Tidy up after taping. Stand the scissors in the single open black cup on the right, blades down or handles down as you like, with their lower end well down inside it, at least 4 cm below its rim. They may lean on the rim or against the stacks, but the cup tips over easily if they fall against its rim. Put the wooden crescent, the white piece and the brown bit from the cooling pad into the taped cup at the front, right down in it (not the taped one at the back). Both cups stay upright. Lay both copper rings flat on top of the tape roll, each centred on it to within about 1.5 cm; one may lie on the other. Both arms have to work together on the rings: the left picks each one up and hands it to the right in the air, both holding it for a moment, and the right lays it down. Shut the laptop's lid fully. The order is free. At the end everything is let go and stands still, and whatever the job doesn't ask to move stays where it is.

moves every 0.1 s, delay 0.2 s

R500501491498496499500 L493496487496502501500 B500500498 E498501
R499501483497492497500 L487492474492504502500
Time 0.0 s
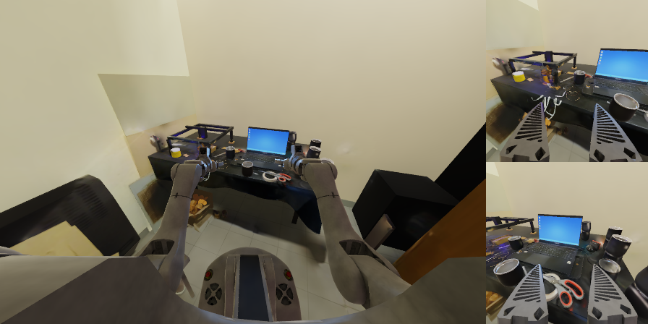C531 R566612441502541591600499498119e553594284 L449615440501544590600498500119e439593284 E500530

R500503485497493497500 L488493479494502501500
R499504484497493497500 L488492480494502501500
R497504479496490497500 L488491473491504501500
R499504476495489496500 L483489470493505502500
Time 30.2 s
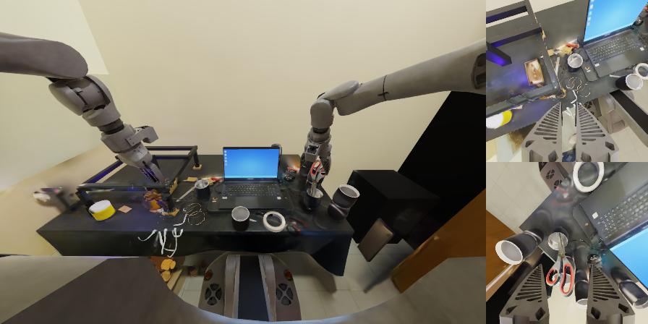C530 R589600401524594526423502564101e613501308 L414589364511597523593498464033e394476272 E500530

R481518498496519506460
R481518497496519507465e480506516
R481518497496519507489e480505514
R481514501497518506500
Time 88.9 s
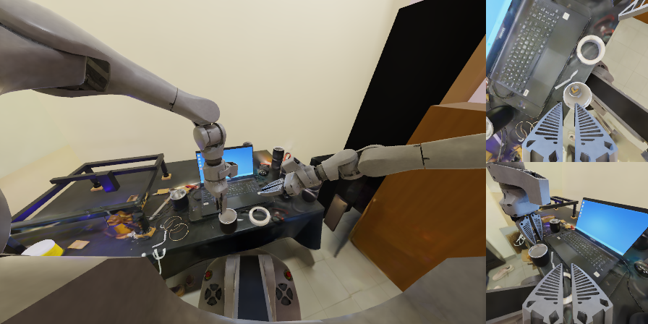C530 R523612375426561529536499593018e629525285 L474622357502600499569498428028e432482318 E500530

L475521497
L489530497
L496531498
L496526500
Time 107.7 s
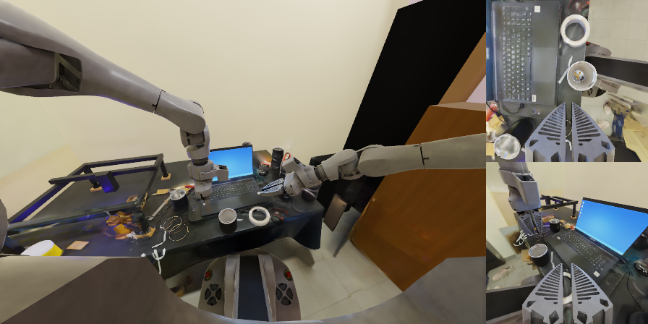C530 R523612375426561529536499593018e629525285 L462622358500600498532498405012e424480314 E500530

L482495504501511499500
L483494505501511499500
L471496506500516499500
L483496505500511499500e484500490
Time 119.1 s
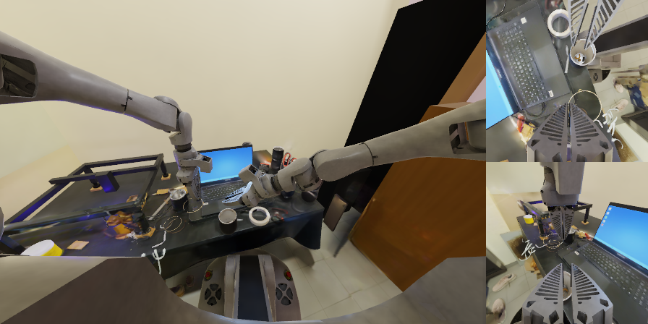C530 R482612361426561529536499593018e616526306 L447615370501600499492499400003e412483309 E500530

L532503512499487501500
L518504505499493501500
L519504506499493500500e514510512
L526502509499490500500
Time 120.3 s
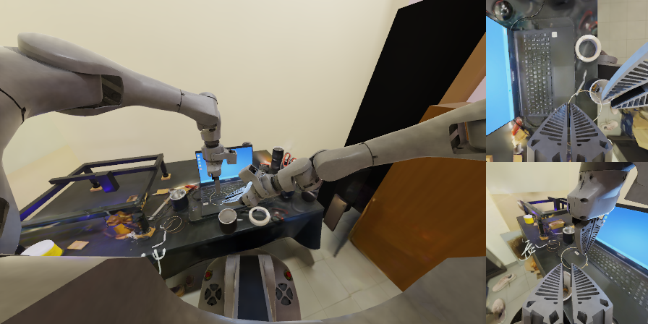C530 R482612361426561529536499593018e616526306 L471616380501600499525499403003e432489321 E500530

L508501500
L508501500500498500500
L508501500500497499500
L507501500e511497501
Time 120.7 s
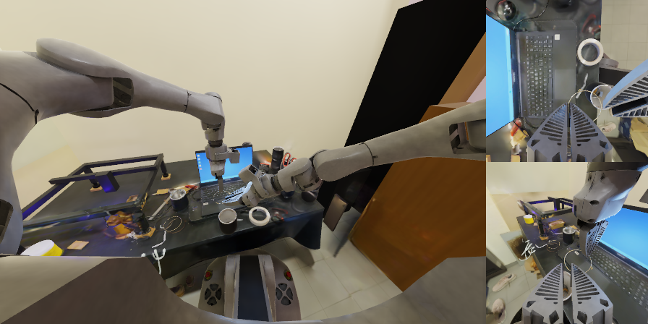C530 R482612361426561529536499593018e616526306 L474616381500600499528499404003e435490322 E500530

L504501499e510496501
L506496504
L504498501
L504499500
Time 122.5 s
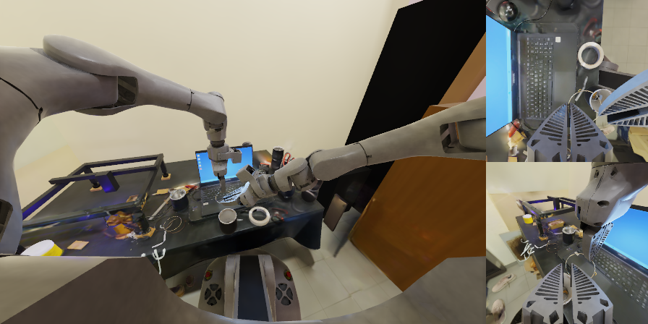C530 R479613362427562529536499593018e614526308 L476616381501600498531498405003e437489323 E500530

R495502500
R494503502
R493504502
R493503502
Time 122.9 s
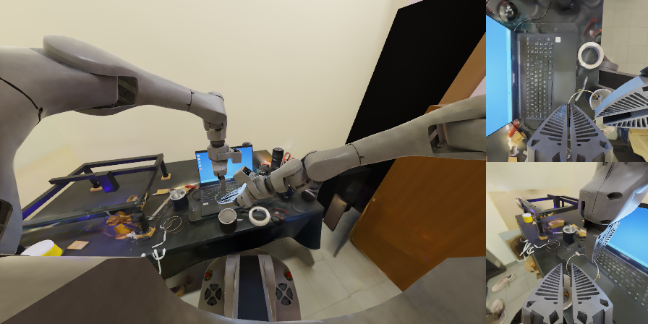C530 R477615363427562528536499593018e612527310 L476616381501600498531498405003e437489323 E500530

R493502502
R495501501
R497500500500500501495
R498499500500500501495
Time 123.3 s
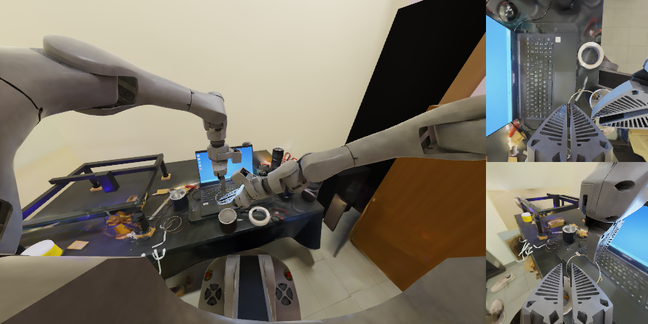C530 R475617363427562528536499593018e610528312 L476616381501600498531498405003e437489323 E500530

R498499501500500501495
R498499501500500500495
R498498500500500500495
R499498500500500500495
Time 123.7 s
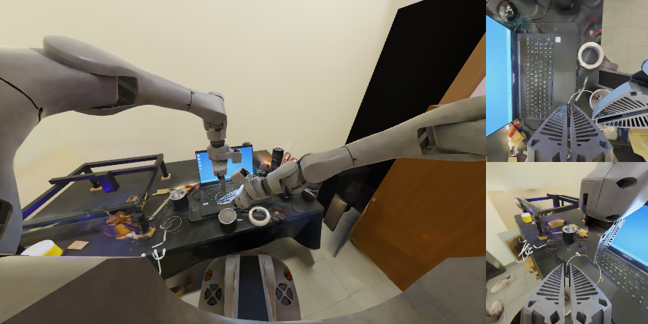C530 R475617364427562528536500593009e610529312 L476616381501600498531498405003e437489323 E500530

hold
hold
hold
R499498499500500501508
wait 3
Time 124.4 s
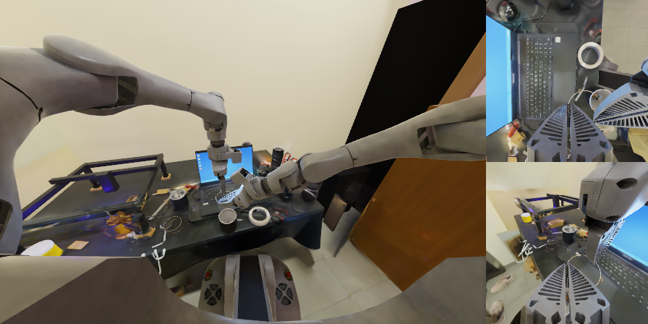C530 R475617364427562528536500593003e610529312 L476616381501600498531498405003e437489323 E500530

hold
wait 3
L500500501500500501514
L500500501500500501510
hold
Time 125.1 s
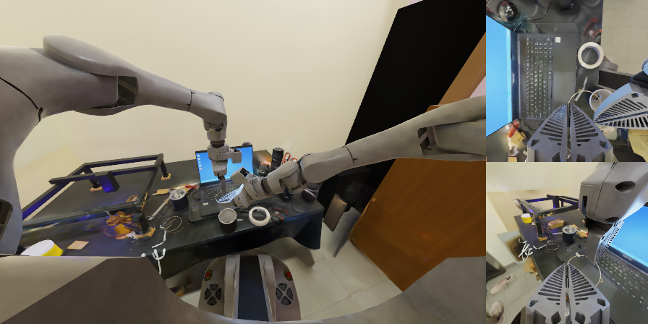C530 R474616364426562528536500593003e610529312 L476616381501600498531498405006e438489323 E500530

R501502501 L498501499
R501502501 L498501499
R501501501 L498501499
L493486498499499500500
L489472498
L491474502501498500500
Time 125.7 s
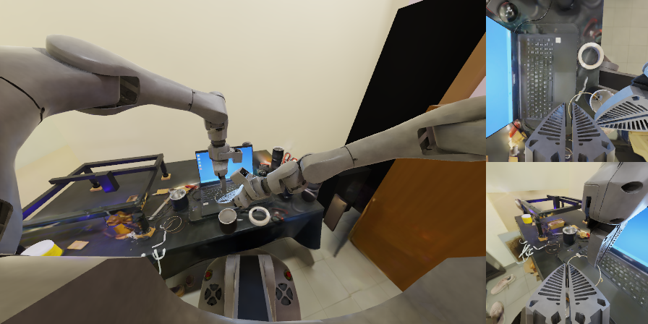C530 R474616363426561528536500593003e610529312 L476615381501600498530498405013e438489322 E500530

R512502501 L482490500501497500500
R524503501 L471501496500496500500
R528501503 L464504495500495499500
R530501505 L464504496501495499500
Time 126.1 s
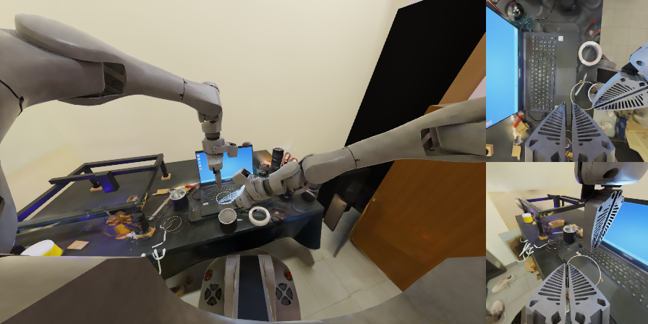C530 R477617363426562528535500594003e612529310 L469609380500600498533498406013e434485320 E500530

R533503505 L465504497501495499500e477497490
R535503505 L466505497501495499500e480497490
R534507505 L470503497501495499500
R532511505e515511476 L469504496500495499500
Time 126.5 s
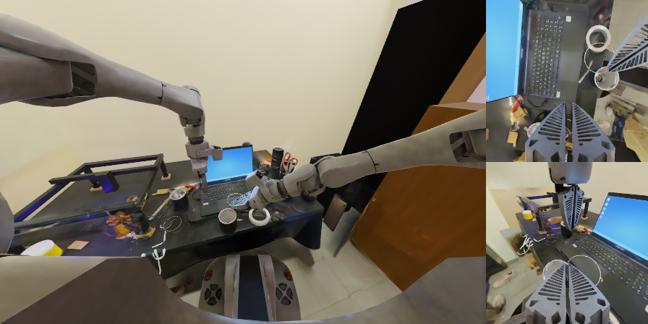C530 R490620363427562527535500594003e619529302 L453612378500600498540498408013e424484316 E500530

R532513505e513512477 L468504496500496499500
R532521502 L467504496500496499500
R529523502 L468504496501496498500
R527524502 L468505496501495498500
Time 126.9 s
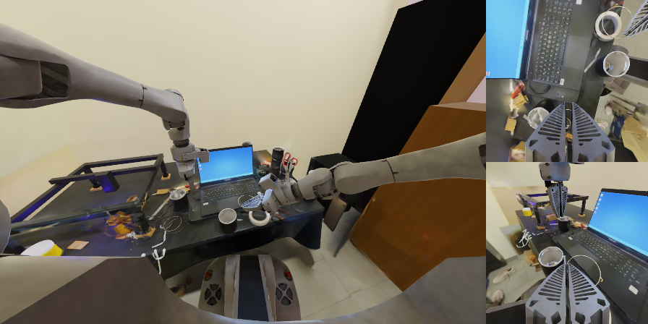C530 R502624364426562528535500594003e625532293 L439614376500600498546498411013e416484312 E500530

R524526501 L467505496501495499500
R520527501 L467505497500496499500
R518528500 L468505497500496499500
R511524499 L469508498501495499500e481510489
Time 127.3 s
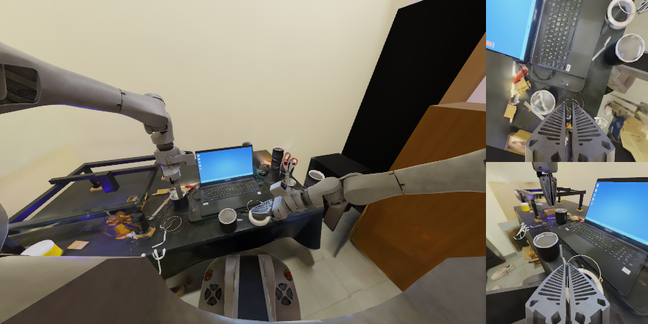C530 R512634364426562528536500593003e626535289 L425617373500600498552498415013e408486308 E500530

R505520498 L469511497501495499500e481513489
R502516498 L469516493500495499500
R501509500500500500516 L481525495
R500503501500500500516 L493530498
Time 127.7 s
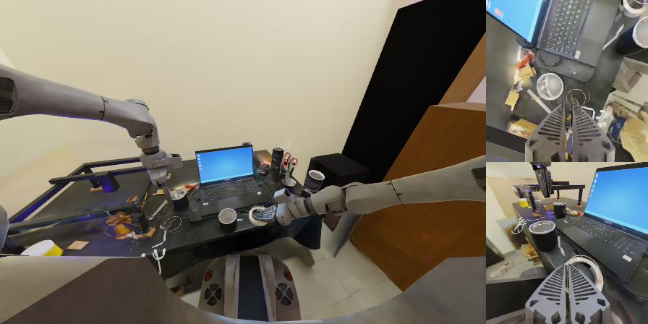C530 R517643364427562528536500593003e626539289 L411620372500600499558499418013e402490304 E500530

R499500502500500500509 L497530499
R499499502 L499525499
Re501504497 L502521498
R500499502e501504497 L504517499
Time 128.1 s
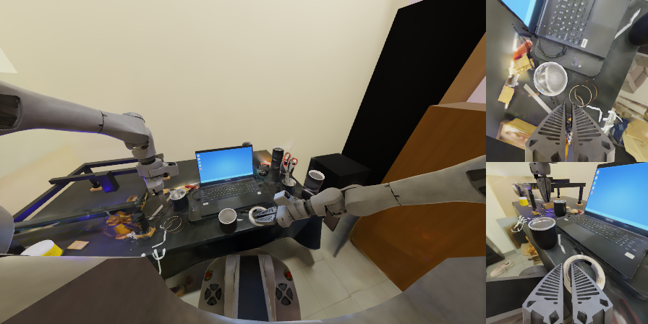C530 R517645364427562528536500593018e625540289 L406630371500600499559499419013e401495305 E500530

R502504497 L504514500
R502502499 L504511500
R502502500 L504509500
R502502500 L504508500
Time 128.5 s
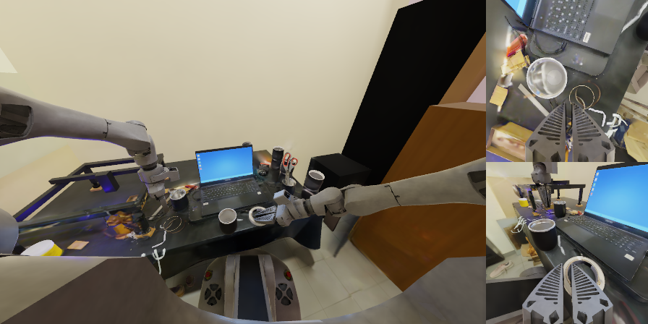C530 R516644364426561528536500593018e625541289 L406636371500600499559499419013e401498307 E500530

R501502500 L504508501
R501502500 L504507501
R502502500 L504507500
R502502500 L505505500
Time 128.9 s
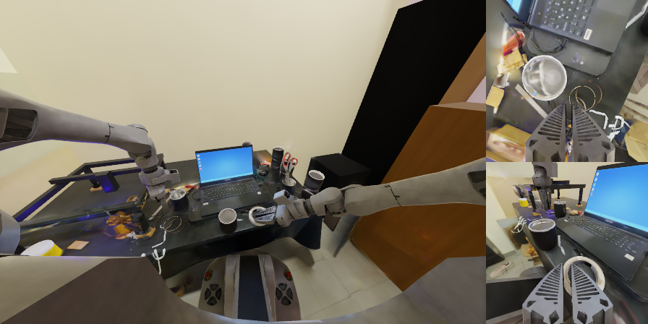C530 R516644364426561528536500593018e625541289 L406639371500600499559499419013e401500307 E500530

R501502500 L505503501
R501502500 L504501501
R502502500 L504501501
R502501500 L504501501
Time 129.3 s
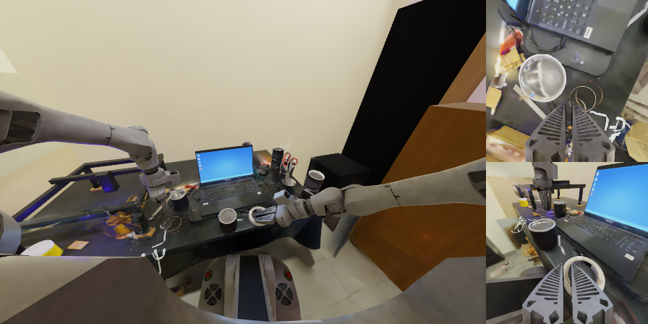C530 R516644364426561528536500593018e625541289 L406641371500600498559499419013e401501308 E500530

R501501500 L504501501
R501502500 L504500501
R502502501 L504500501
R502501501 L503500501
L503500501
L503500501
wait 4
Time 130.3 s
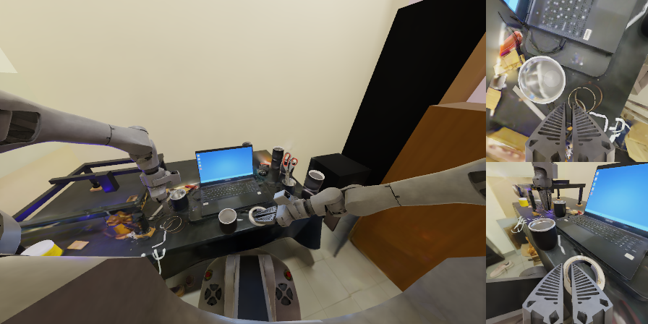C530 R516644364426562528536500593018e626541289 L407641371501600499559498419013e401501308 E500530

hold
R499485501 L500511500
R499470501 L500521500500499499500
R500469502 L500523497
R493470502 L499516497
R486469501 L499511498
R482466502 L500509499
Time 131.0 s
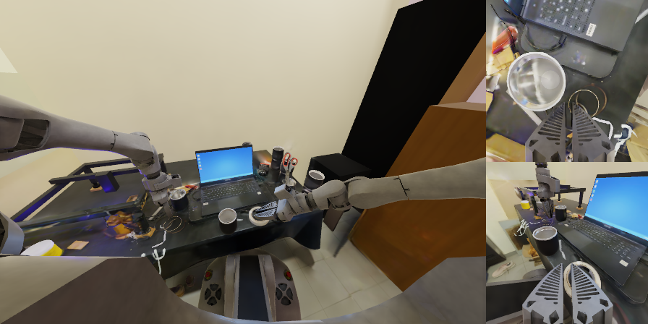C530 R516635363427562528535500594018e628536286 L407647371502600499559498420013e402505310 E500530

R488476504 L500506499
R482483502 L499504499
R473485501 L499504499
R465483498501500500500 L500504500
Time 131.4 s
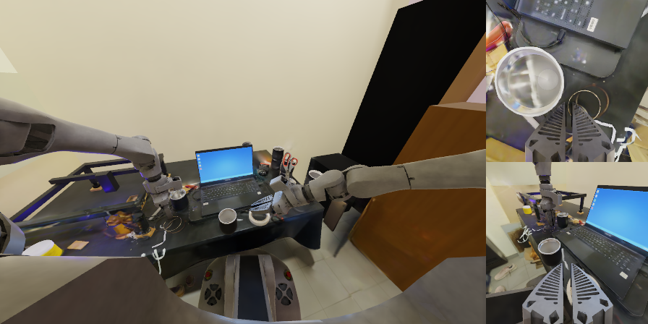C530 R510625363427562528535500593018e628533287 L407650371502600499559498420013e403506310 E500530

R476489498 L500503500
R475489498
R472487500
R471487498e489502517 L499502499
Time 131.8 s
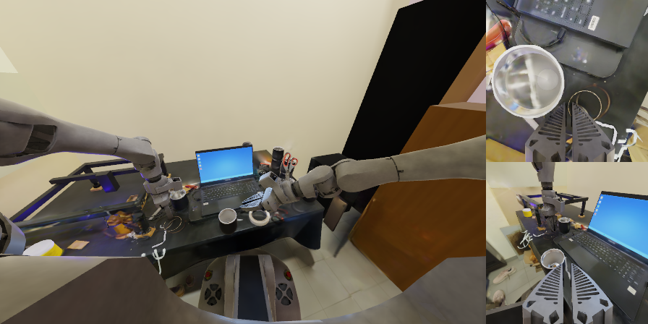C530 R499620363427562529536499593018e625531293 L407651371502600499559498420012e403507311 E500530

R476490498e490503514 L499502499
R487500494
R488499496 L499501499
R487496498 L499501499
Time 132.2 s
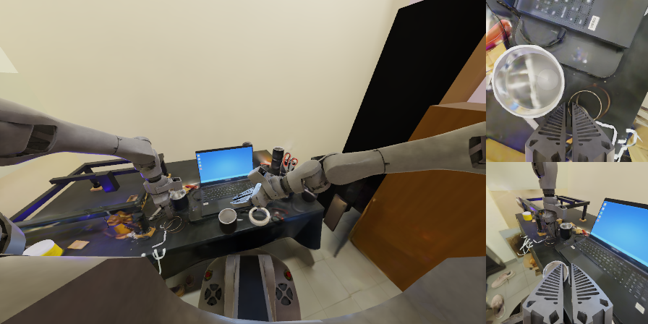C530 R490615363427562529536498593018e621531299 L407651371502600499559498420012e403507311 E500530

R487495498 L499502499
R490497498 L499502499
R491497499 L499501499
R492497499 L499501499
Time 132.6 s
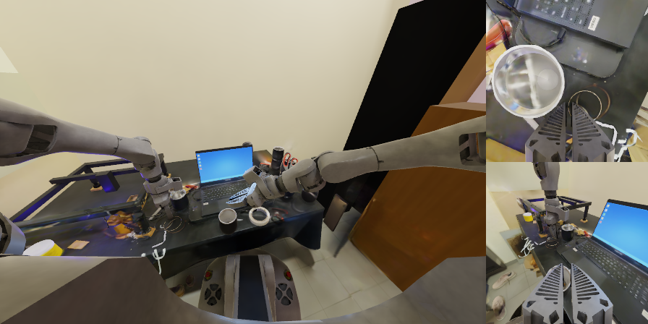C530 R485614362427562529536499593018e619531302 L407651371502600499559498420012e403507311 E500530

R493497500 L499502499
R493497500 L499502499
R493497500 L499501499
R496498500 L499501499
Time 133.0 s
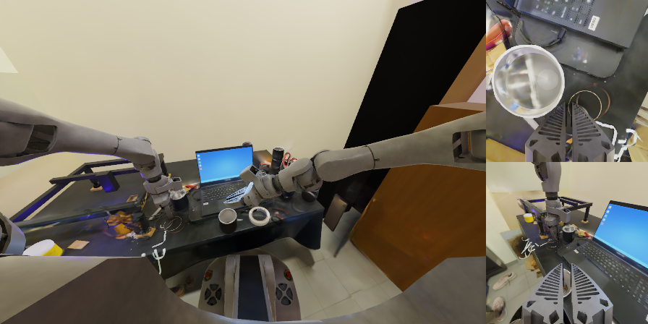C530 R483613361427562528535499593018e618531304 L407651371502600499559498420012e403507311 E500530

R498499501 L499502499
L499502499
L499501499
L499501499
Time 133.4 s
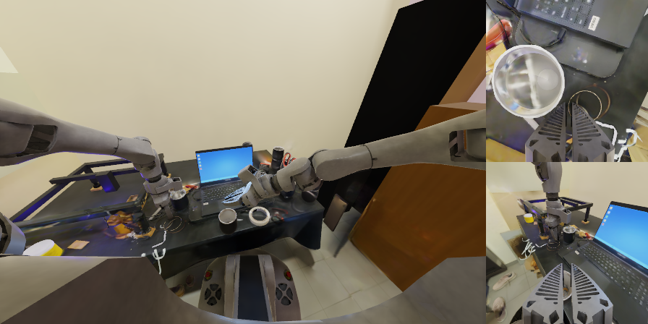C530 R481612361427562528535499594018e617530305 L407651371502600499560498420012e403507311 E500530

L499502499
L499502499
L499501499
L499501499
L499502499
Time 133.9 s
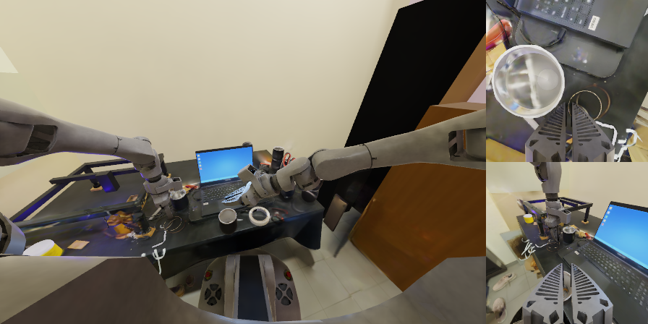C530 R481612362427562529536499593018e617530305 L407651371502600499560498420012e403507311 E500530

L499502499
L499501499
L499501499
L499502499
L499502499500500500495
L499502499500500500495
L500502497499500500495
L500502497
L500502497
L500502497
